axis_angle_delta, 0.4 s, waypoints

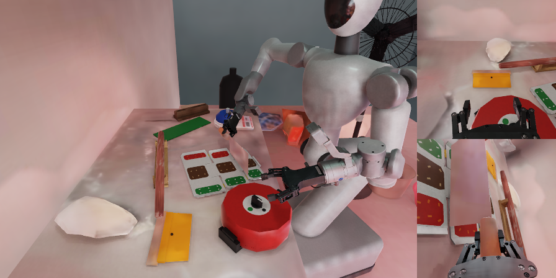R 382 -194 81, 65 70 -28, 50 -12 86, 28. L 464 320 212, 92 -26 -30, -26 -96 4, 70. Camera 762 745 646, -25 -82 -51, -95 30 -1

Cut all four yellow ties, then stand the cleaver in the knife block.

right position: -0.5 1.1 3.0; rotation: -1.00 0.05 -0.02 8.2; gripper: 0.0
